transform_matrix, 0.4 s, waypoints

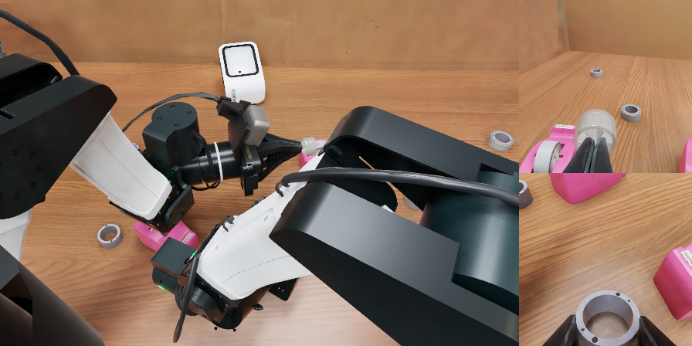R 261 -65 25, 73 -42 -54, -51 -86 -2, 34. L 363 -74 127, 26 -97 -2, -97 -26 2, 3. Camera -22 -31 545, 63 1 -78, 2 -100 0
right matrix: 0.455 -0.509 0.731 0.261 -0.290 -0.861 -0.419 -0.065 0.842 -0.022 -0.539 0.025; gripper: 0.034
left matrix: 0.024 -0.966 0.256 0.363 -0.010 -0.257 -0.966 -0.074 1.000 0.021 -0.016 0.127; gripper: 0.003

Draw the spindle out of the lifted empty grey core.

right matrix: 0.440 -0.502 0.745 0.261 -0.246 -0.865 -0.438 -0.069 0.864 0.010 -0.504 0.021; gripper: 0.029
left matrix: 0.019 -0.967 0.256 0.363 -0.015 -0.256 -0.967 -0.074 1.000 0.014 -0.020 0.127; gripper: 0.000
